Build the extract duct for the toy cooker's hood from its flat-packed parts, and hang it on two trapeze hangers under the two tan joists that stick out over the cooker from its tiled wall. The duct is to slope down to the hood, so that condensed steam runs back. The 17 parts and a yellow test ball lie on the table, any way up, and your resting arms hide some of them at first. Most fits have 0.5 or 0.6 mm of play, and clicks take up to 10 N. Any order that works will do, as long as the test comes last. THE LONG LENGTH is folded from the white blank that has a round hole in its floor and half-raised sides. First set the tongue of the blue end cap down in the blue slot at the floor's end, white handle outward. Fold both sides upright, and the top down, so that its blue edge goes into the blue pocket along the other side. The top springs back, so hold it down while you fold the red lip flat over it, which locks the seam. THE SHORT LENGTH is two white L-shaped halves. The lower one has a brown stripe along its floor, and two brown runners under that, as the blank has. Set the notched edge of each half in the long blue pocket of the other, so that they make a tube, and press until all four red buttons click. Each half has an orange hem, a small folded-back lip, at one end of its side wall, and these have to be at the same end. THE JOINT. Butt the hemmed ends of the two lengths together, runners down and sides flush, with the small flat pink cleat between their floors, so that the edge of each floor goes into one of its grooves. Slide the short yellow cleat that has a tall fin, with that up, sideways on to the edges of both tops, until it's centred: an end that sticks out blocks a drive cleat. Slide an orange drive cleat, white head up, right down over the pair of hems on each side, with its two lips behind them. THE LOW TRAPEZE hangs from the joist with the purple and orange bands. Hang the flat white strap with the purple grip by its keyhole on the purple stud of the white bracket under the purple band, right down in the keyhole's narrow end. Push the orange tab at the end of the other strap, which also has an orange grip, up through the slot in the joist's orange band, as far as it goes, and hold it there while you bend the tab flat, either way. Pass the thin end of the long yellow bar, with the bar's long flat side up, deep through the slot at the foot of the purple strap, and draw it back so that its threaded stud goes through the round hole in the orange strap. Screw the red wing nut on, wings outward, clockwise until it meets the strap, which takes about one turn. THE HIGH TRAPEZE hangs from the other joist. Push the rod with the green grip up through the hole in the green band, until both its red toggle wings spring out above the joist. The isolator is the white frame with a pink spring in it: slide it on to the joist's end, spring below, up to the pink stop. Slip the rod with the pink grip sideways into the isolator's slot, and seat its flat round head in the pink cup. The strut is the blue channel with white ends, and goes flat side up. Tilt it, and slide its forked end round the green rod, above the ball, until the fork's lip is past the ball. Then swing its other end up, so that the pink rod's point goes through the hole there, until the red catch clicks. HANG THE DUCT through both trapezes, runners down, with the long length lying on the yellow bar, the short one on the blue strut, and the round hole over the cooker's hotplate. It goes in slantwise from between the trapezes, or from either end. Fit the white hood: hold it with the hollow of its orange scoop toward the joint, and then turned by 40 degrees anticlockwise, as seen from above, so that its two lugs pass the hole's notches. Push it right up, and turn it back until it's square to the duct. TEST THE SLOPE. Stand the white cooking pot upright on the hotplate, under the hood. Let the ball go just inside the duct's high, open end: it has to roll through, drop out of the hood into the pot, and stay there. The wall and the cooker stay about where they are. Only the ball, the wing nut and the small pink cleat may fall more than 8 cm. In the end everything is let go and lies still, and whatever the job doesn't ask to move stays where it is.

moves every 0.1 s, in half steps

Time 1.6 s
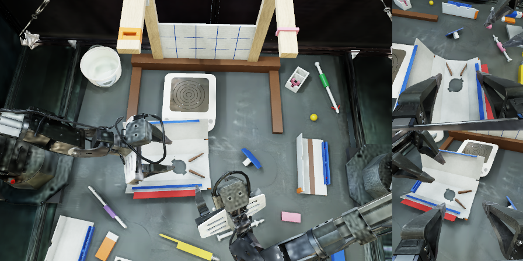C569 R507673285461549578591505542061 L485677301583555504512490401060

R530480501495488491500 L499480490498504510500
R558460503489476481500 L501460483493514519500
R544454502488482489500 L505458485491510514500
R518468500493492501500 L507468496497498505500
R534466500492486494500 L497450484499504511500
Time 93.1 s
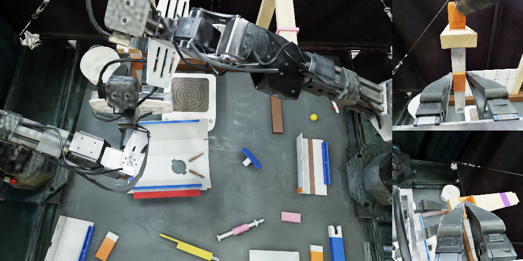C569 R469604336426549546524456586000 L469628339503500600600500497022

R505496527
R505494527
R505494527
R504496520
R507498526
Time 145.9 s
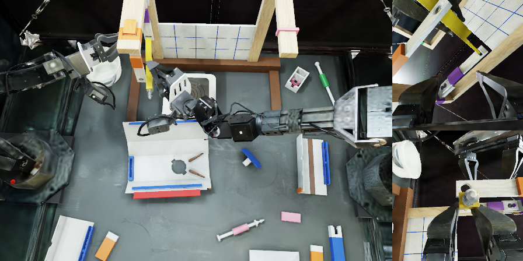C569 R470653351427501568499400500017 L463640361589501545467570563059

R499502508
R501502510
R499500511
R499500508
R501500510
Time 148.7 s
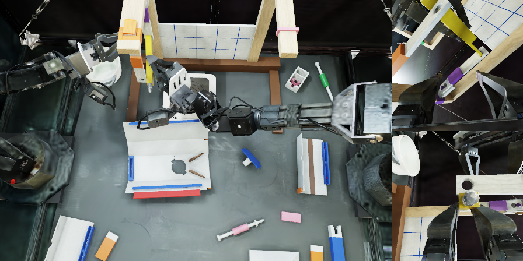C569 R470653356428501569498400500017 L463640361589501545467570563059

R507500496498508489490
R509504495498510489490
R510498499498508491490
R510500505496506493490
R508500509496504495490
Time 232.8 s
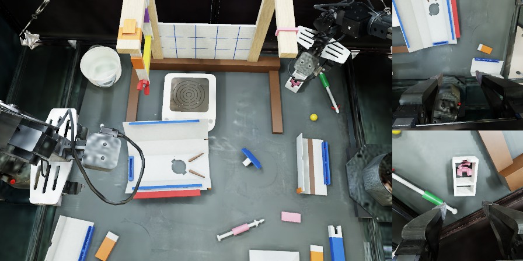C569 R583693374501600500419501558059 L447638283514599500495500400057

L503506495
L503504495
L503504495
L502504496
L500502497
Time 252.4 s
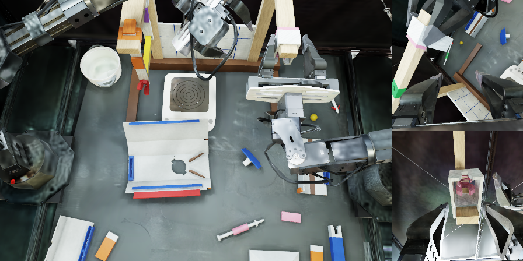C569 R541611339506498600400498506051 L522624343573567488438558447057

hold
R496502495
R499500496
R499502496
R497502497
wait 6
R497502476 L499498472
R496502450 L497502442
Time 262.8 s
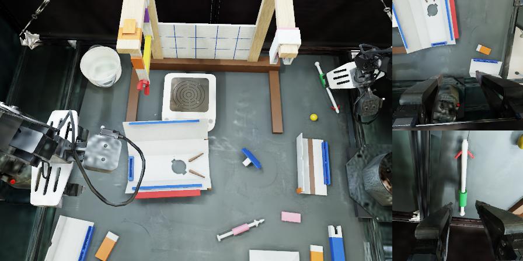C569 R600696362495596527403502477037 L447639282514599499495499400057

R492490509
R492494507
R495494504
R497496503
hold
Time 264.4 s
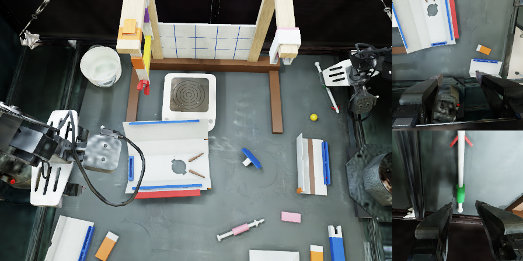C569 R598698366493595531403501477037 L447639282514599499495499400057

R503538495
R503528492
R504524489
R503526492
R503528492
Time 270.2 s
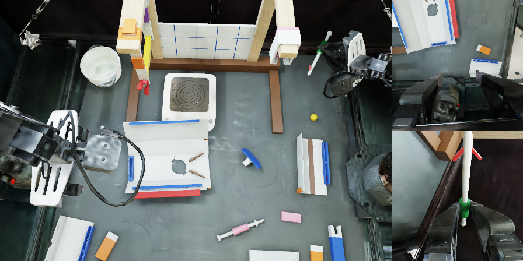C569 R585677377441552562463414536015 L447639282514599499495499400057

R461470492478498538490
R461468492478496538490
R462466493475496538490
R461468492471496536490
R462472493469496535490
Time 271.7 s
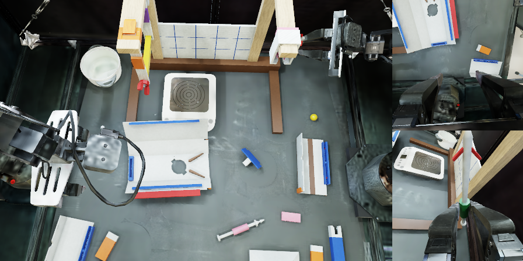C569 R560660368409536522506460591015 L447639282514599499495499400057

R448456501460492519490
R445454500460492519490
R440450502459492517490
R436448503459492517490
R433440505469494513490
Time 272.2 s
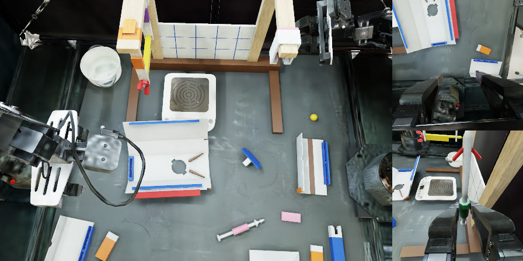C569 R548652368405530507505491600015 L447639282514599499495499400057

R429434504479494510490
R450450504491496508490
R476472505
R491486508
R496488511
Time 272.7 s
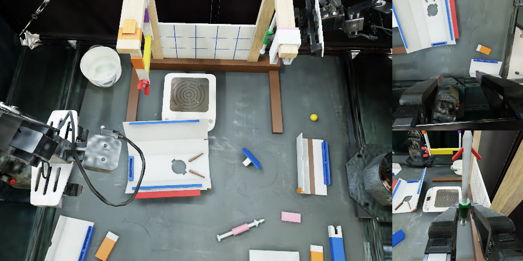C569 R541646367404529503502497600015 L447639282514599499495499400057

R497488508
R497486508
R497488508
R497494503
R500496503
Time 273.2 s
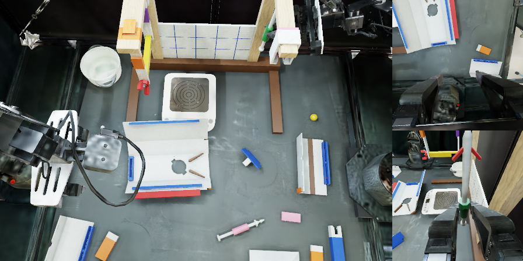C569 R540645368404527503503498600015 L447639282514599499495499400057

hold
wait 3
R500494500499500498490
R500492500497502497490
R500490500497502497490
R500486500
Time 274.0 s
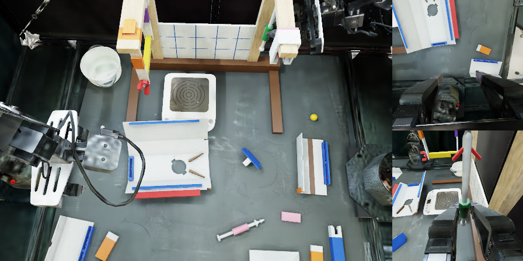C569 R540644368404528503504501600015 L447639282514599499495499400057

R502480499500500497490
R500478497
R500480497
R500484497
R500488497
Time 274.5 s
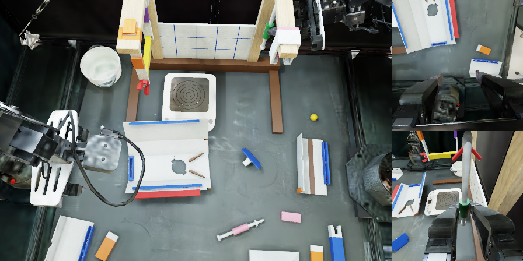C569 R540643369404529503504503600015 L447639282514599499495499400057

R500488494
R502490496
R500490497
R500492497
hold
hold
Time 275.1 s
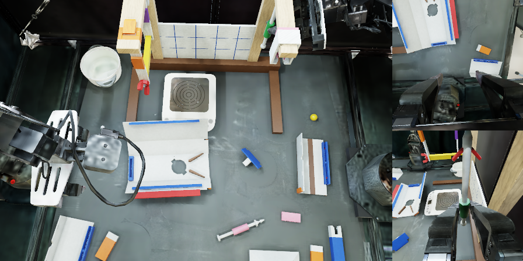C569 R541642368404529503504501600015 L447639282514599499495499400057

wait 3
R500498500
R501496502
R501492502
R500490500502500499490
R501488502
R501488502
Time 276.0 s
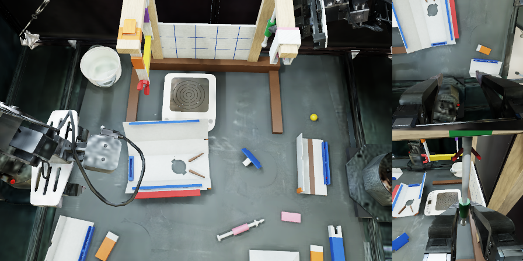C569 R541640368405530503504500600015 L447639282514599499495499400057

R501488502
R500488503503500500490
R500488500
R498490501
R498490501
R500492500
R501492502
R500492500
R500492500
R498492501
R498492501
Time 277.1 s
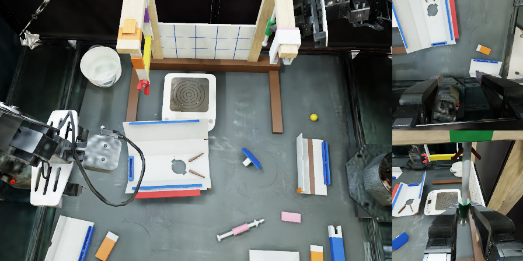C569 R541639368405531503504500600015 L447639282514599499495499400057

R500494500
R501496502
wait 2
R501490502
R500486500
R502486499
R502494499
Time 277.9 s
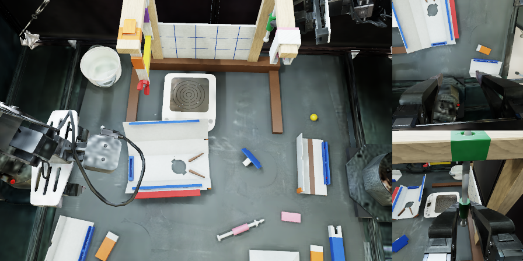C569 R541635368404529505504498600015 L447639282514599499495499400057

R500496497
R500498497
R500502500
R499502498
R500502497
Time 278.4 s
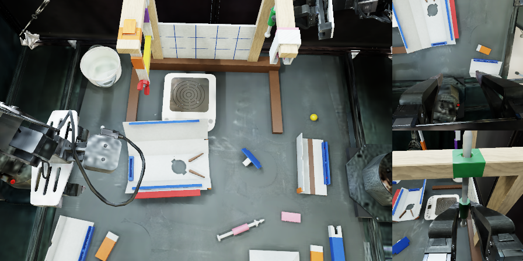C569 R541631368404528505504498600015 L447639282514599499495499400057

R500504497
R499504498
R499500498
R500502500
R499502498
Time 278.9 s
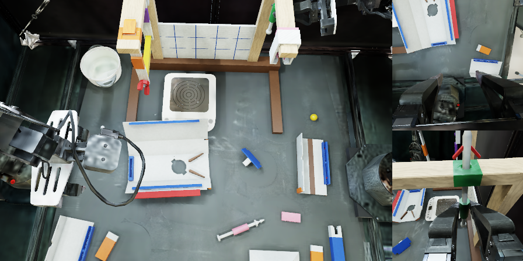C569 R541628368404528505504498600015 L447639282514599499495499400057

R499504498
R500502500
R500506500
R502512499
R500518500
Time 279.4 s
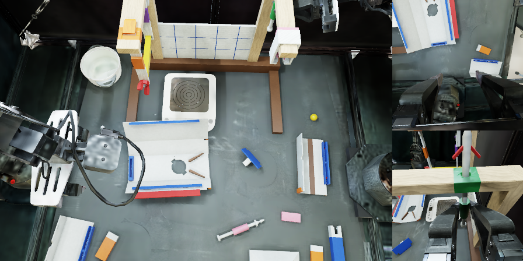C569 R541626368404528505504498600015 L447639282514599499495499400057

R499514498
R500516500
R500514500
R500514500
R500514500
R500514500
R500514500
R500514500
R499512498
R500510500
R500510500
R500514500
R500520500
R500524500
R500528500
R500530500
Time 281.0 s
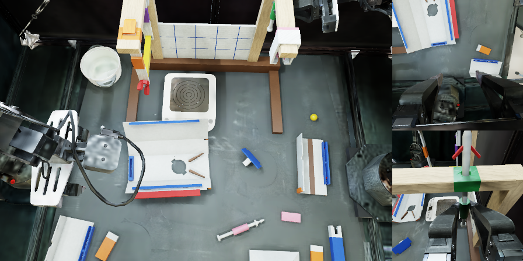C569 R541627368404528505504498600015 L447639282514599499495499400057

R500534500
R499530498
R500524500
R500520500
R500520500
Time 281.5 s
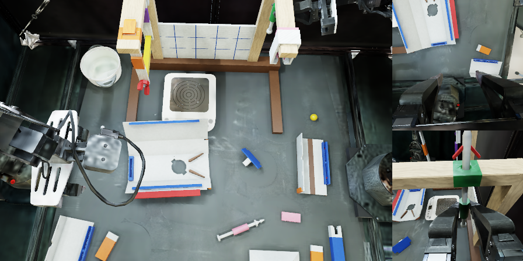C569 R541628368404529504504498600015 L447639282514599499495499400057

R500520500
R500518500
R500514500
R500508500
R500506500
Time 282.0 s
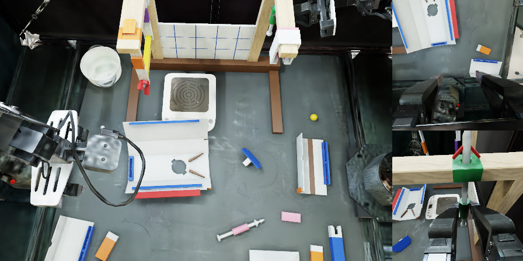C569 R541630368405529504504499600015 L447639282514599499495499400057

hold
R498504501
hold
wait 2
R499500498500498500514
R500502500498500501514
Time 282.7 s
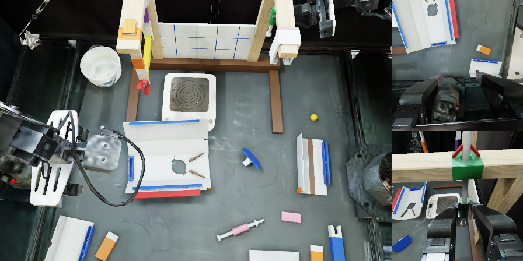C569 R541631368405530504504499600022 L447639282514599499495499400057

R499498498500500500511
R500492500
R500492500
R499492498
R500492500
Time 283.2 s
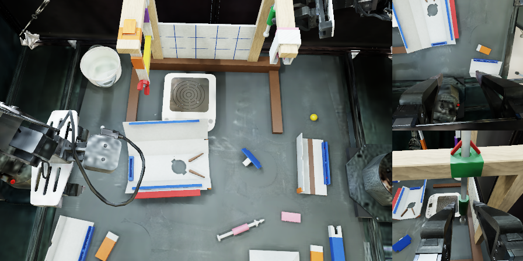C569 R541632368405530504504499600028 L447639282514599499495499400057

R499492498
R502492499
R500494500
R501492502
R500496500
R500496500
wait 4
R527492500
R554484498
R565482499
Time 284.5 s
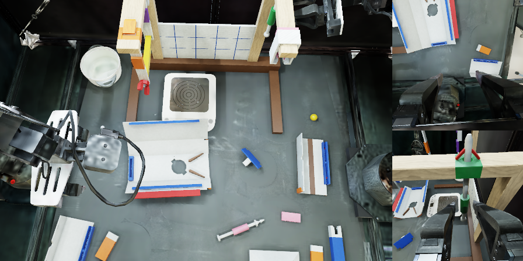C569 R545628368404529504503498600028 L447639282514599499495499400057

R564488497502504499500
R539500493515512495500
R519508489526520493500
R508514488532524491500
R504516486531524489500
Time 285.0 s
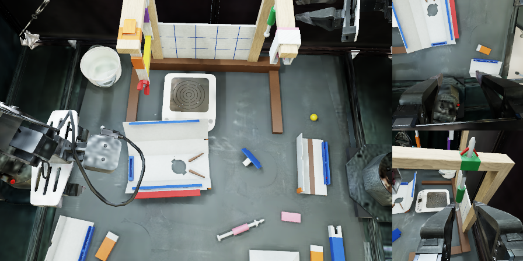C569 R552626367406530518514484598028 L447639282514599499495499400057

R509520486531526489505
R514524488531526487505
R521528490529526485500
R526530490529528485500
R535534491528528484500
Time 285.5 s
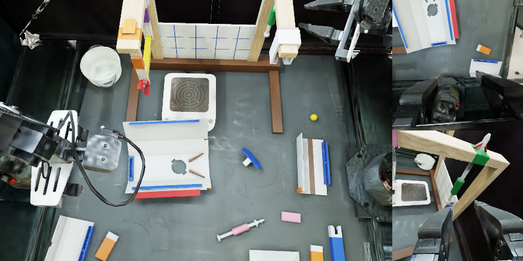C569 R556627363417529547531454583033 L447639282514599499495499400057

R538538488527528482500
R545544490523530480500
R549546489521530479500
R556554488520530474500
R560556487518530471500
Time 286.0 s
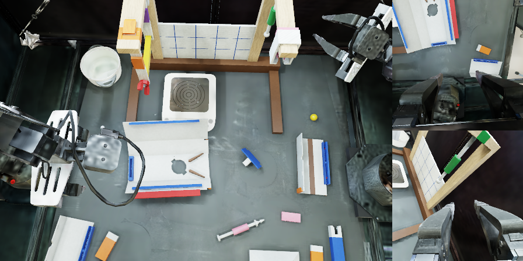C569 R566632360432527568539436565033 L447639282514599499495499400057

R565564489518526471500
R543548494513516478500
R521534500504506486500
R507524505498502491500
R501524504496502493500
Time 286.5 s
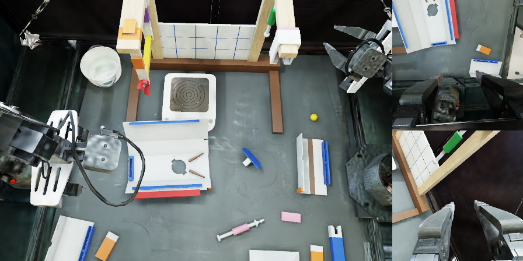C569 R574636358442526577539426555033 L447639282514599499495499400057

R501524504496502495500
R501524504496502495500
R498520501496500495500
R498512501
R500506500
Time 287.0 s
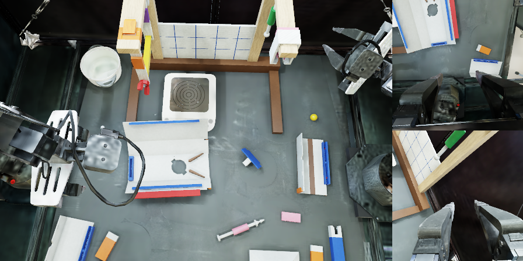C569 R574639359443528577538426555033 L447639282514599499495499400057

hold
hold
hold
hold
R491524484501492489500
R482548468501484480500
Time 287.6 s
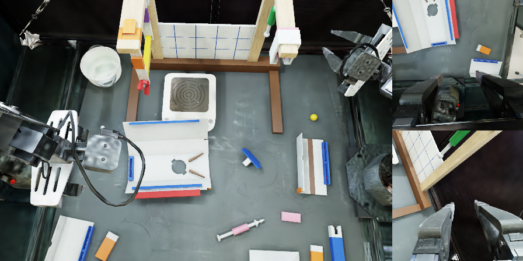C569 R573642357443531576534425556033 L447639282514599499495499400057

R480552465501482480500
R480554462504480478500
R480558459505480475500
R484550463504482478500
R483548462506480479500
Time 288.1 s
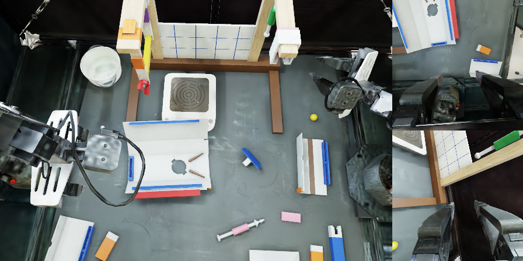C569 R569654348437539567513420559033 L447639282514599499495499400057

R480554456507478475500
R481546463506482479500
R479544460506480479500
R476548457506480476500
R476542460504482480500
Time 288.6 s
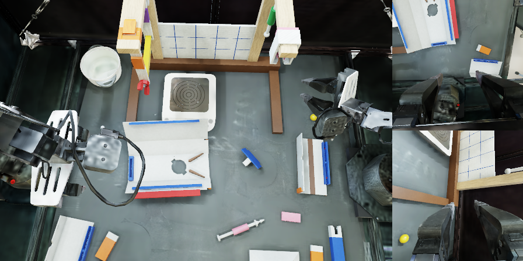C569 R563664339434547558489417554033 L447639282514599499495499400057

R467538459499486480500
R460540458497490479500
R458538457496490480500
R446526457491496481500
R442520463487504482500
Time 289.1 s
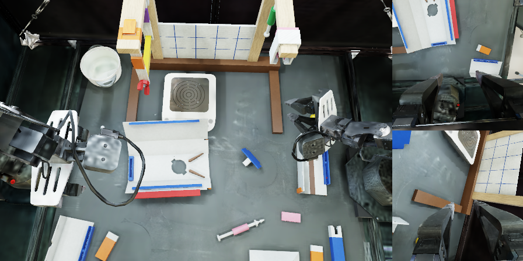C569 R555674330439560552470422555033 L447639282514599499495499400057

R439518463486506483500
R441518456483510483500
R442518452480514483500
R449514454483512486500
R454514447481510485500
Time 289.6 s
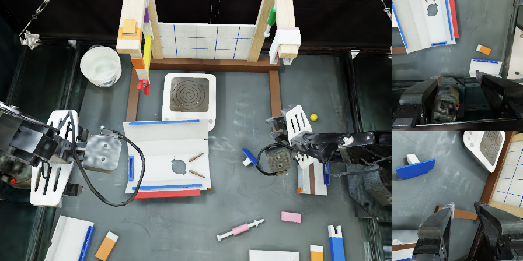C569 R545681320454575547464435568033 L447639282514599499495499400057

R456514440478510484500
R461512443481508487500
R463510436480508489500
R465512432478508487500
R467512431481508487500
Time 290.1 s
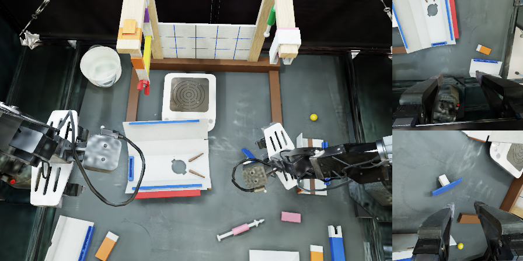C569 R539687307469587538463452580033 L447639282514599499495499400057

R468508427481506487500
R473508423478506487500
R473506423480504489500
R474506422480504489500
R476506418478502487500
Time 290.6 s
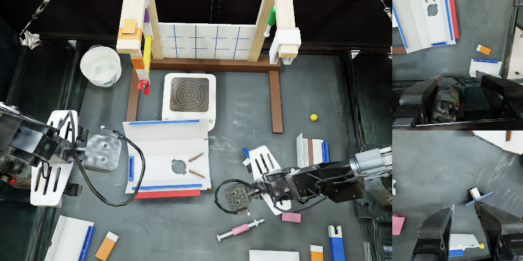C569 R536692290484595525463470588033 L447639282514599499495499400057

R477502416477502488500
R479500415478502490500
R482496418479500491500
R483496425482500492500
R482490446486498496500
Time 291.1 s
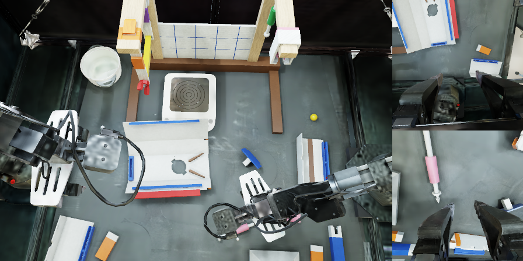C569 R535696273496599511464488593033 L447639282514599499495499400057

R485488458487498498500
R484486461489498499500
R486488462489498499500
R485486465490498501500
R484486472491498502500
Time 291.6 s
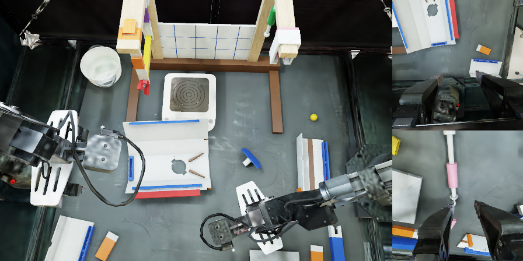C569 R535697266502600504465496594033 L447639282514599499495499400057

R485484476494496502500
R486484478495496504500
R486484478495496504500
R486484478493496504500
R484482482494496505500
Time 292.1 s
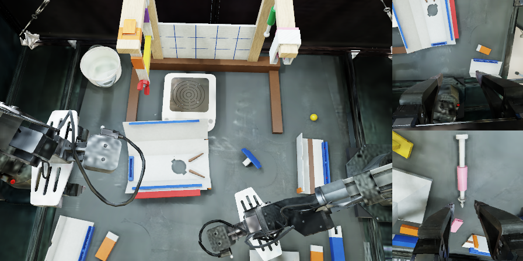C569 R535697262504600502465500594033 L447639282514599499495499400057

R485482489495496507500
R485482492497496505500
R485482492498496507500
R485482495498496507500
R485482495498496507500
